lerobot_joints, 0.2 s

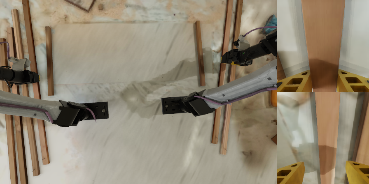R joints -55 126 74 -38 0 -43, 212 -536 49, -1 1 -100, -20 -98 -1, 52. L joints 59 131 72 -31 0 54, 187 552 12, -1 0 -100, 9 -100 0, 27. Camera 57 -1 674, 3 -3 -100, -7 -100 3
{"right_j1.pos": -54.7, "right_j2.pos": 126.3, "right_j3.pos": 73.9, "right_j4.pos": -38.4, "right_j5.pos": 0.1, "right_j6.pos": -42.8, "right_grip.pos": 55, "left_j1.pos": 59.2, "left_j2.pos": 131.5, "left_j3.pos": 71.8, "left_j4.pos": -31.0, "left_j5.pos": -0.5, "left_j6.pos": 53.9, "left_grip.pos": 29}

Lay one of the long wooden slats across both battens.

{"right_j1.pos": -54.7, "right_j2.pos": 126.3, "right_j3.pos": 73.9, "right_j4.pos": -38.4, "right_j5.pos": 0.1, "right_j6.pos": -42.8, "right_grip.pos": 56, "left_j1.pos": 59.4, "left_j2.pos": 126.6, "left_j3.pos": 72.9, "left_j4.pos": -37.0, "left_j5.pos": 0.3, "left_j6.pos": 54.6, "left_grip.pos": 0}
